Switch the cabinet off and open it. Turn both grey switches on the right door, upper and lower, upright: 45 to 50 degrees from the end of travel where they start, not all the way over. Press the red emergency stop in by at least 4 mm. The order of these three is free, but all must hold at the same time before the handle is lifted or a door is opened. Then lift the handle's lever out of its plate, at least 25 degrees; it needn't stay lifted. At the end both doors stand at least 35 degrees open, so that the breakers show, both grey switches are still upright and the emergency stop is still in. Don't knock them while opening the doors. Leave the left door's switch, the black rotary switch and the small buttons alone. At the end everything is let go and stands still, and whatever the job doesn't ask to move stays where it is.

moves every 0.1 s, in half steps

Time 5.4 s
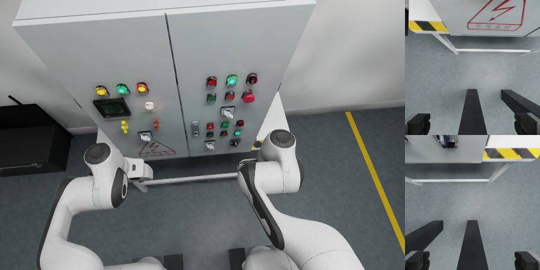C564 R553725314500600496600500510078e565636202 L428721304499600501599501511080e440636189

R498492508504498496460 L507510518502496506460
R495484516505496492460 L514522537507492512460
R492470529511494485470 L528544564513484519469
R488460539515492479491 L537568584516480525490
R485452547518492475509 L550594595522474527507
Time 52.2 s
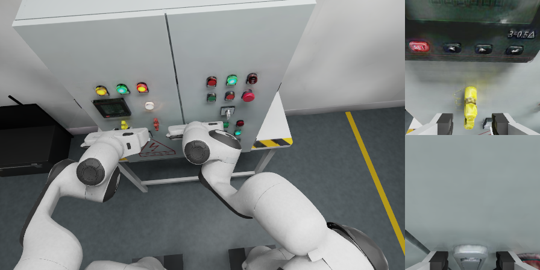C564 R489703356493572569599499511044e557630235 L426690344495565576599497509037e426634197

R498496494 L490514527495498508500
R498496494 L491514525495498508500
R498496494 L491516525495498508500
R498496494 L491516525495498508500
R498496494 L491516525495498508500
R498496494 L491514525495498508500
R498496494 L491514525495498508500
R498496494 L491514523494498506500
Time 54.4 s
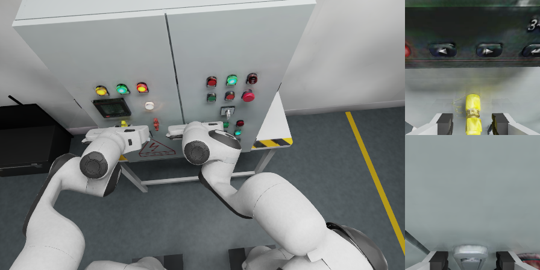C564 R489703356494572569599499510044e556630235 L425692347493567574600501509037e427633201

R498496492
R498496494504500502494 L500500500500498500494
R496498494504500502494 L500500500500498500494
R496498496502500502489 L500500500500498500489
R500500498502502502489 L502500500500498500489
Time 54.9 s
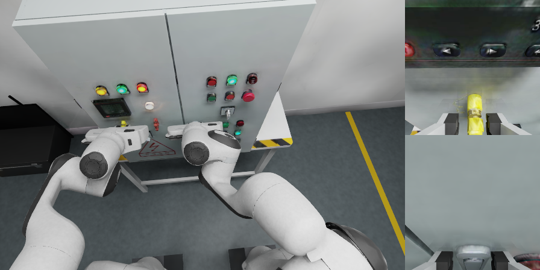C564 R489703356493571570599500510032e556630235 L424692347492567574600501510022e427633201

R500500498502502502489 L502500500500498500494
R500500500500500500489 L500500500500500500491
R500500500500500500494 L500500500500500500493
R500500500500500500494 L500500500500500500495
R500500500500500500494 L500500500500500500495
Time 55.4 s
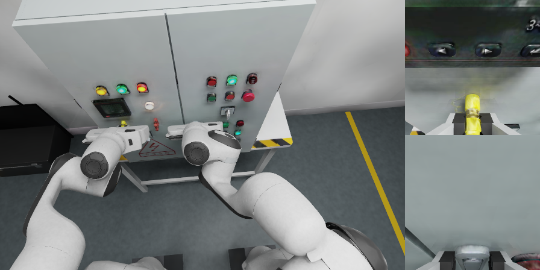C564 R489703356493571570599500510030e556630235 L425692347492567574600501510013e427633201

R500500496500498500504 L500500498500502500504
R501500490 L500500496500504500500
R503500478500490500500 L500500492500510500500
R506500466500486500500 L499500486500516500500
R509500445500478500500 L497500480500524500500
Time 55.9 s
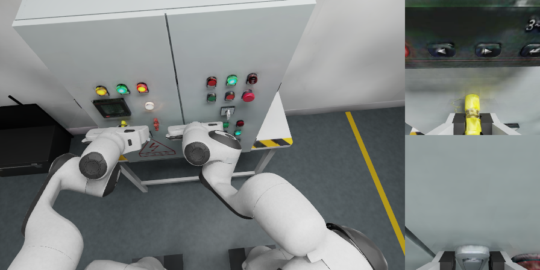C564 R489703355492571570599500512030e557630234 L425692347495567574600501507013e425633201

R514500427500470500500 L496500472500530500500
R519500413500464500500 L494500464500534500500
R524500402500460500500 L491500458500536498500
R530500398502460500500 L487500455498538498500
R534500398502458500500 L485500453498540498500
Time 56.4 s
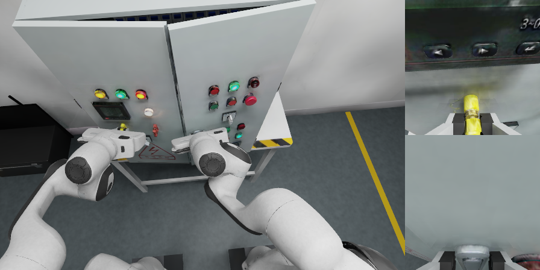C564 R491703344480572567596500529030e564630226 L425692344507566575599502489013e412638197

R538500399502458500500 L483500451498542498500
R542500399502458500500 L481500451498542498500
R546500403502458500500 L477500453498542496500
R550500405502458500500 L475500453498542496500
R554500406502458500500 L473500456500542494500
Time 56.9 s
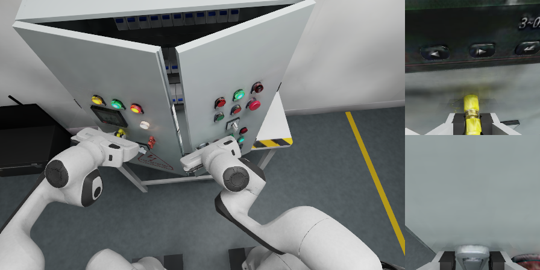C564 R497703331466572561588500548030e580634218 L423692338522567571594504467013e397648190

R558500408502458500500 L471500458500542494500
R559500414502460500500 L472500462498540492500
R559500420502462500500 L472500466498538492500
R556500430500466498500 L474500472498534492500
R550498439500470498500 L477500477498530492500
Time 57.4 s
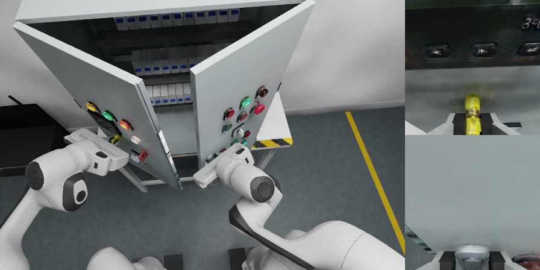C564 R504703320455571554577500564030e600643212 L419692333535567565586503450013e386660185

R543498449500476498500 L481500483498524494500
R537498458500480500500 L485500489498522494500
R528498468500486500500e569564478 L490500493498516494500
R522498475500490500500e555550485 L492500495498512494500
R517498481500492500500 L492500497498510494500
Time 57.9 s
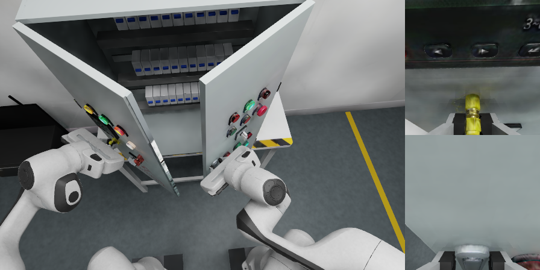C564 R508703316451571551572500570030e610650209 L418692331540567563583503444012e382664184

R515498483 L494500496498508494500
R513498485 L494500496498508494500
R511498485 L494500496498508494500
R511498487 L494500496498508494500
R511498487 L494500496498508494500
